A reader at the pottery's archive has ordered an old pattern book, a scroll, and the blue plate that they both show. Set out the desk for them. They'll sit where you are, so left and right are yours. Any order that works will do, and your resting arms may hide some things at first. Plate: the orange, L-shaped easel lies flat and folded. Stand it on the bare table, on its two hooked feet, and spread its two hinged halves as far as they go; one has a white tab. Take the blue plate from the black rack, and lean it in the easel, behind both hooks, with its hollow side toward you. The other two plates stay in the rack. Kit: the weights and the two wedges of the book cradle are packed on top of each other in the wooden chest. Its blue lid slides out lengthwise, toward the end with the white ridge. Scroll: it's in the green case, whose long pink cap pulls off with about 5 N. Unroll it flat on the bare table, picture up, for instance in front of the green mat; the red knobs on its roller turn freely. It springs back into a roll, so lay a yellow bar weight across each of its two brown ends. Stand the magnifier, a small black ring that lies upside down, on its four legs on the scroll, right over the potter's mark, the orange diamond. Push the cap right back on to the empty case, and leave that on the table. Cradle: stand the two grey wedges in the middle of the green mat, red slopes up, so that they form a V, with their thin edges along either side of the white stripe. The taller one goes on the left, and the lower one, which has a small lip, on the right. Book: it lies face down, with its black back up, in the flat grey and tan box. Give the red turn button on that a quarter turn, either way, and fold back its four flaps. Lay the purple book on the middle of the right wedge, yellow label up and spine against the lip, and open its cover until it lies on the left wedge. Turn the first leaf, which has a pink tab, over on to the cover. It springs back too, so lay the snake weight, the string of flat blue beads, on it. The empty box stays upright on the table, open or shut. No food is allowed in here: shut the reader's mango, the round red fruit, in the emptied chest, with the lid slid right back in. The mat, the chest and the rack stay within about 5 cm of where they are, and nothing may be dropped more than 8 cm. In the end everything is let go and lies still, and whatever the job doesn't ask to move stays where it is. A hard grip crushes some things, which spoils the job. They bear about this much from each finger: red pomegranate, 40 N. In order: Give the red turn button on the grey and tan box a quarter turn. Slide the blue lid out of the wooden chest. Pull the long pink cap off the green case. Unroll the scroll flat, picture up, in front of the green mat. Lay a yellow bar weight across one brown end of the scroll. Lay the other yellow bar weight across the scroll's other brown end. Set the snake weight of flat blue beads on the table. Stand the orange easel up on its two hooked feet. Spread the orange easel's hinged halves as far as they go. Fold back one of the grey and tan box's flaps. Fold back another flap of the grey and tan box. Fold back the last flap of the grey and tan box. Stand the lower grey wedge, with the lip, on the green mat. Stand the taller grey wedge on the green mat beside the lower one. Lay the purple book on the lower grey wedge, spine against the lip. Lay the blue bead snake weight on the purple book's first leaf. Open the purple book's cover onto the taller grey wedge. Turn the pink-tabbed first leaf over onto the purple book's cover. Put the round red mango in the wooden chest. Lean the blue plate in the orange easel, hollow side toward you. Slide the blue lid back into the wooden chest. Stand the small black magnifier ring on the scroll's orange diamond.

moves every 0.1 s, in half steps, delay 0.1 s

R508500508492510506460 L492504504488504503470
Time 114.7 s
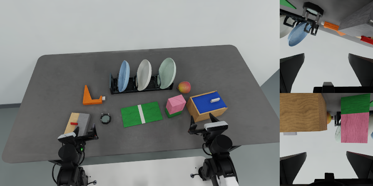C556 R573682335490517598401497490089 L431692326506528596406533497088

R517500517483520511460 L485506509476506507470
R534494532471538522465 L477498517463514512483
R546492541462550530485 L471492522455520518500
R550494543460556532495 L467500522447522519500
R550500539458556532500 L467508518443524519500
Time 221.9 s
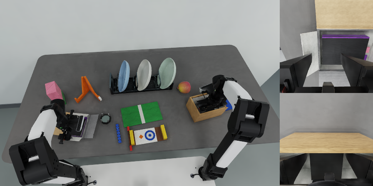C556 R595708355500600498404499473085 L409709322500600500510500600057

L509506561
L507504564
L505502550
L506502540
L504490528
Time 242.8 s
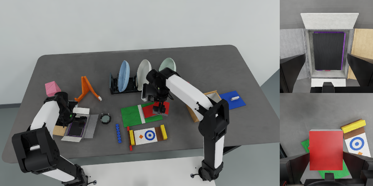C556 R522689350502600499483500401070 L412707330502600499401502510083

R388528490500444502490 L496498500
R388530490500444500490 L496498498
R408538497498464500490 L496496498
R428544502498484498490 L496496498
R447540509 L496496498
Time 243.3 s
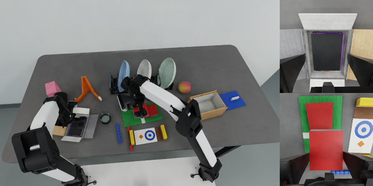C556 R496698350501600501520501402070 L412707330501600499401501510083

R454536507
R466528504
R476522501
R490510497
R498502496
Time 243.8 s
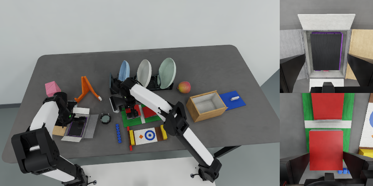C556 R486706352501600501521500402070 L411706330501600499401501511083

R502498496
hold
hold
hold
hold
hold
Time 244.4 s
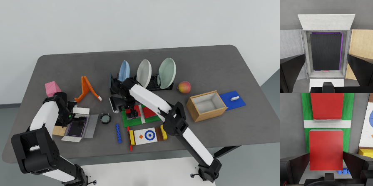C556 R486706352502600500521500402070 L411706330501600499401501511083

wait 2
R498502500 L500506500500500500495
R498504500 L500510500500500500495
R498510500 L498516502
R500514498 L498522504
R498516498 L500528504
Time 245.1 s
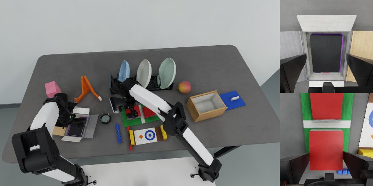C556 R487707352502600500521499402070 L411708329501600499401501511079

R496512500500500502490 L500528506
R496506502 L500528506
R496508502 L500528506
R498506502 L500522504
R496502502 L500518504
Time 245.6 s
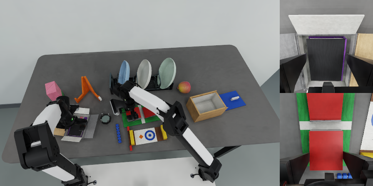C556 R487711351503600499521498402070 L411715329501600499401501511079

R496500502 L500510504
R498502502 L500504504
hold
hold
hold
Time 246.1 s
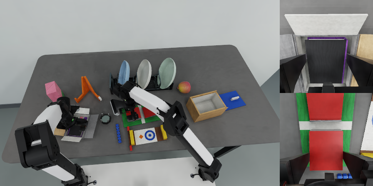C556 R487712351503600499521499402070 L411716329501600499401501511079

hold
hold
hold
R498500502500500502516 L500500502500500500478
R498500500500500502516 L500500500500500500478
R500500500500500500512 L500500500500500500486
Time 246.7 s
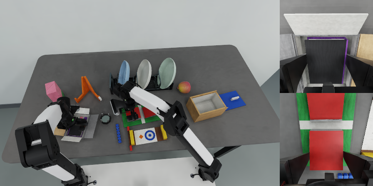C556 R486712351501600499521499402078 L411717329501600499401501511072

L500500502500500500486
R502496498 L500500500500500500486
R504498498
hold
hold
